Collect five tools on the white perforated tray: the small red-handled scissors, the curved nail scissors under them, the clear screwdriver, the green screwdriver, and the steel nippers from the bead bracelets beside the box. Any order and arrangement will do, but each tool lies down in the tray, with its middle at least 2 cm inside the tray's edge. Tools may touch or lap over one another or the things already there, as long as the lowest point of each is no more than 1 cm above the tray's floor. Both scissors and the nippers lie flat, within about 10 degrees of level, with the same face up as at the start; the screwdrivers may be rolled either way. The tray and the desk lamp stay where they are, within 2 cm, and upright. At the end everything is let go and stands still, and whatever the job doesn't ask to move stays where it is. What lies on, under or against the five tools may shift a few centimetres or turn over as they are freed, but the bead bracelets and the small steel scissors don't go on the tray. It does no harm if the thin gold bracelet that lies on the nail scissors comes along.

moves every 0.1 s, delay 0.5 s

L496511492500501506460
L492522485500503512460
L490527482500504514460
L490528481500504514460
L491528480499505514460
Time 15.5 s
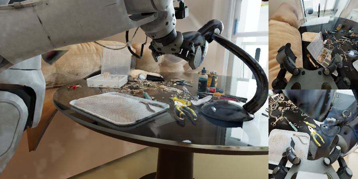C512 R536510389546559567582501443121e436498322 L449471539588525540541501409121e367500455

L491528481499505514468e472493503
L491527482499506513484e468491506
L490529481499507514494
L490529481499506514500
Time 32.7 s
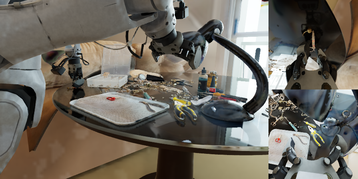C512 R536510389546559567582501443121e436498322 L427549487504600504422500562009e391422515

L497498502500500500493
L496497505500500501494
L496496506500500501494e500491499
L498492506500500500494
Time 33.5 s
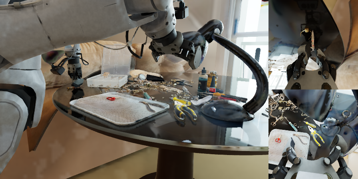C512 R536510389546559567582501443121e436498322 L426549488503600505422499562008e390421515

L502494500
hold
hold
L504494487
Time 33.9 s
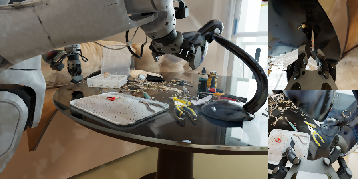C512 R536510389546559567582501443121e436498322 L425542490502600505422499562008e387416515

L509488474
L515489466499502498494
L515493466499502499494
L515497466499502500494e534500490
L517498465e539498487
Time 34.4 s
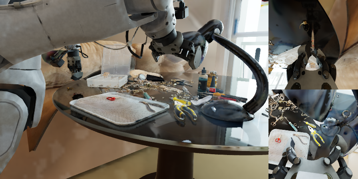C512 R536510389546559567582501443121e436498322 L425540489503600505421499562008e386414514

L517498468500503500494
L518499467500503500494
L518499467
L518498467499502500494e533501481
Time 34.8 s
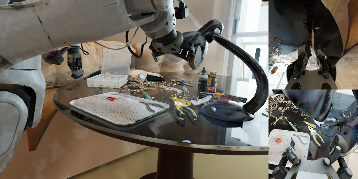C512 R536510389546559567582501443121e436498322 L431536476503600504422500562008e394415513

L519497467499503500494e533497478
L520496470500503499494
L520495469
L518496467499502500494
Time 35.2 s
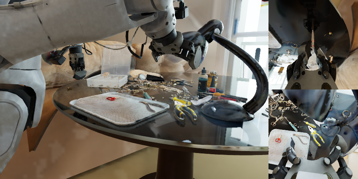C512 R536510389546559567582501443121e436498322 L437535465503600505423499564008e406415508

L519498466e527498473
L519499467499502500494e527497471
L519500469
L519501469500502499494
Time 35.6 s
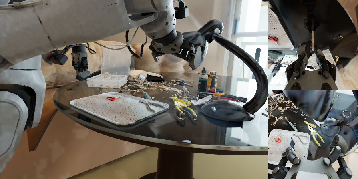C512 R536510389546559567582501443121e436498322 L444534452503600504425499566008e418416500

L518506468
L517509467
L516514469e518514471
L515517470500501499494e516517471
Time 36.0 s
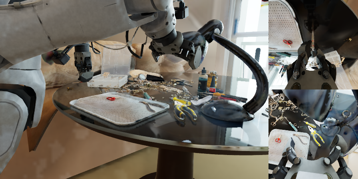C512 R536510389546559567582501443121e436498322 L451534439502600503426499567008e429417490

L511520476
L508523481
L505520489
L502515493
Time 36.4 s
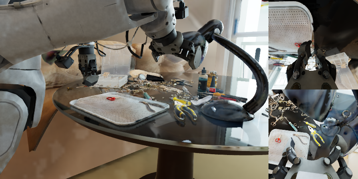C512 R536510389546559567582501443121e436498322 L459536427503600504427500569008e436421481

L500510496e499516500
L500507497e498514503
L500504497500500500514
L501501498500500500512
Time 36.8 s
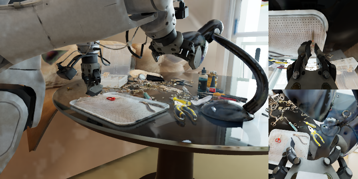C512 R536510389546559567582501443121e436498322 L463545419504600504428500569008e441429472

L501500498500500500509
L500500498
L500500497
L500500498
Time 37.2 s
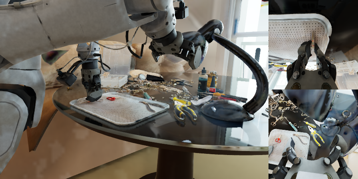C512 R536510389546559567582501443121e436498322 L463548418504600504428499569009e441433471

hold
L500494499
L500488499
L501475500
L502466502
L503477502
L503492502
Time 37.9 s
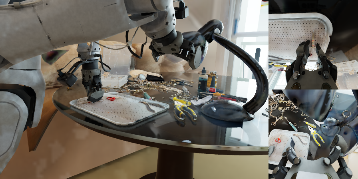C512 R536510389546559567582501443121e436498322 L463548418504600505428499569018e441433471

L500499502
L500499502
L500499502
L501499502
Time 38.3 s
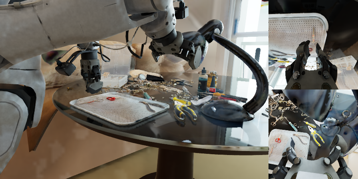C512 R536510389546559567582501443121e436498322 L463539417503600504428499569018e441427472

hold
hold
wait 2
L506500514500496499493
L511499527500492498493
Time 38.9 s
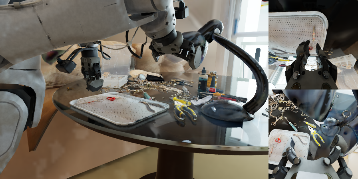C512 R536510389546559567582501443121e436498322 L464538417504600504428500569018e440426474

L514499534501490497495
L514499533501490497500
L514500533501490497500
L514500534501490497500
L515500534501490497500
L515500534501490497500e493493510
L515500534501490497500e493493509
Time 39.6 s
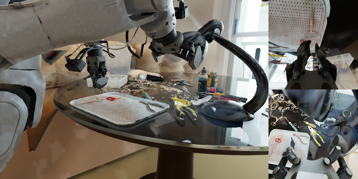C512 R536510389546559567582501443121e436498322 L469537429506600506420502560012e437424480

L515500535501490497500
L515500534500490497500
L514500533500491497500
L515500534500491497500
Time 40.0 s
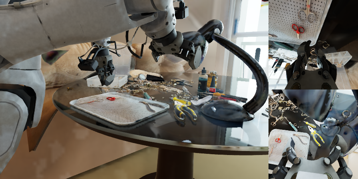C512 R536510389546559567582501443121e436498322 L473537441509599508413504549012e433423485

L515500534500490497500
L515499534500490496500
L513500533500490497500
L513500533500490497500
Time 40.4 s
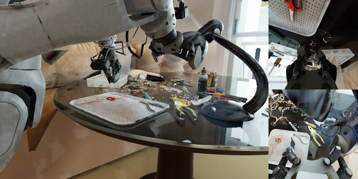C512 R536510389546559567582501443121e436498322 L479537455512599510407508537012e430421490

L513499533500490497500
L512499532499490497500
L513499532499490497500
L513500533499490497500
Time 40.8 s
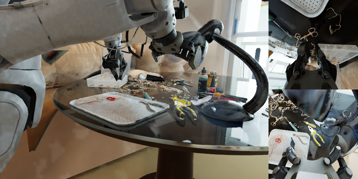C512 R536510389546559567582501443121e436498322 L486536470516598512403513522012e426422494

L513501533499490496500
L512502533499490496500
L512502533499491497500
L513503533499491497500
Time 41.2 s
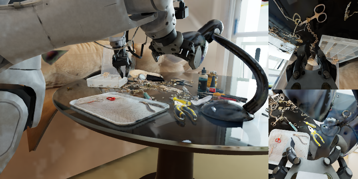C512 R536510389546559567582501443121e436498322 L491535482518597514402517510012e424422497

L513505533500490497500e498517503
L511507530500491497500e499518502
L510507524499493497500
L508505519499494497500
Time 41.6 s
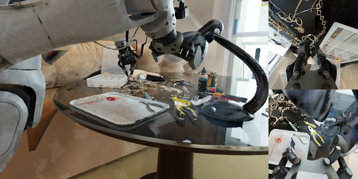C512 R536510389546559567582501443121e436498322 L497534497522596515403523494012e422425499

L505503509499497499500
L505504506499498499500
L506505507499498498500
L504505508500498499500
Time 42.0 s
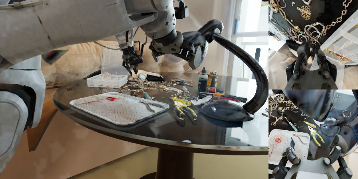C512 R536510389546559567582501443121e436498322 L502536510524595518405527482012e422430499

L503504506500498499500
L503504504
L503504505499498499500
L504504505
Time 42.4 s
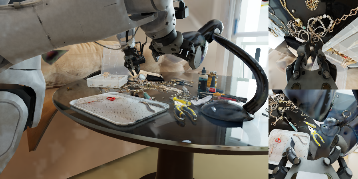C512 R536510389546559567582501443121e436498322 L503537515525595518407529477012e422433499

L503504505500498500500
L502503501
L501502499
L500502498
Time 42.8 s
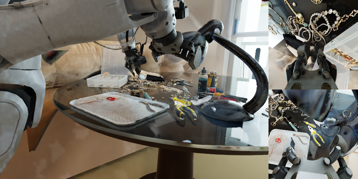C512 R536510389546559567582501443121e436498322 L505537518526595519408530475012e423435498

L500502498
L500502498
L500502498
hold
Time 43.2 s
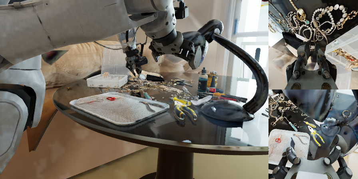C512 R536510389546559567582501443121e436498322 L505538519526595520409531473012e423436497

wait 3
L502508501500501499500
L504517503
L502519504
L501516504
L501511503
L500509502
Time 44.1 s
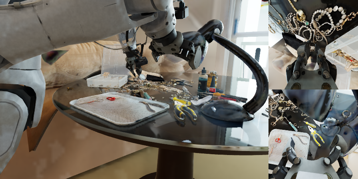C512 R536510389546559567582501443121e436498322 L506539519526595519409531473012e424437497

L500507502
L500506502
L500504502
L500503501
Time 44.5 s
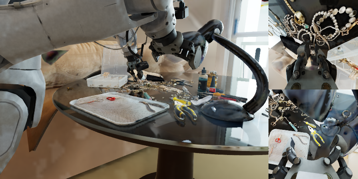C512 R536510389546559567582501443121e436498322 L508545520527594519409532473012e426442494

L499502501
L499503501
L499502501500501501489
L499501501500501501489
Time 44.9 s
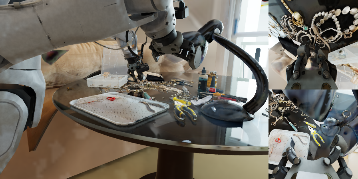C512 R536510389546559567582501443121e436498322 L508547520527594519409531473012e427445492

hold
hold
hold
L499498501
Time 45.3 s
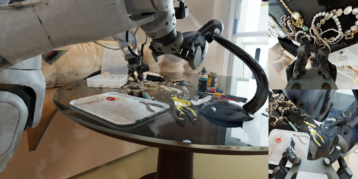C512 R536510389546559567582501443121e436498322 L508548520527595519409531474005e427446491

L499496500
L500491500
L501486501
L502477502
L502471501
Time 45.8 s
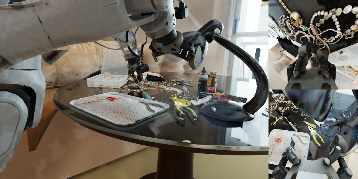C512 R536510389546559567582501443121e436498322 L508548521527595519408531474005e427446491

L503480501
L503492501
hold
hold
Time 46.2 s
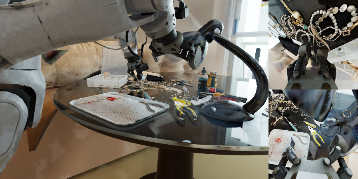C512 R536510389546559567582501443121e436498322 L507544520526595519408530475004e426442493

hold
hold
hold
L499495486500501500497
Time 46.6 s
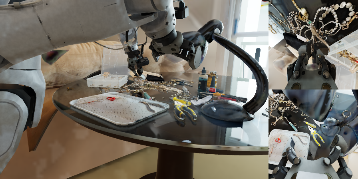C512 R536510389546559567582501443121e436498322 L508539521526595519408531475004e425438495

L497491473500502500497
L498490465499504500497
L498491467499504500497
L497494467500503499497
L497496466500503499497
L496497465500504500498
L497497466500504500497
L497498465500504500497
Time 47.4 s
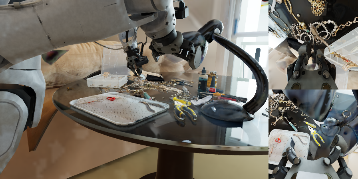C512 R536510389546559567582501443121e436498322 L507537510526595518407530477004e424434497

L497498464500504500497
L497497464500504500497e502503498
L497496465500504500497e502504498
L496496463499504500498
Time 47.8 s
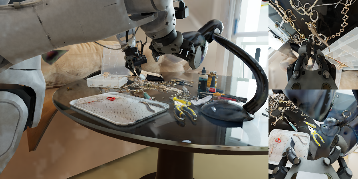C512 R536510389546559567582501443121e436498322 L505536497528595517407531481004e424431497

L496496464499503500498
L496494464499504500498
L497493466500504500498
L497492466500504500498
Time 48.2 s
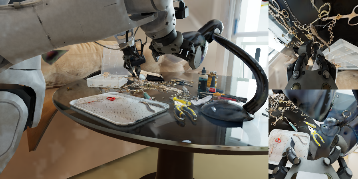C512 R536510389546559567582501443121e436498322 L504534483528595516406531486004e425431496

L497493465500504500498
L497494465500503499498e506505492
L496495464500503499498e507507492
L495498463500504500498
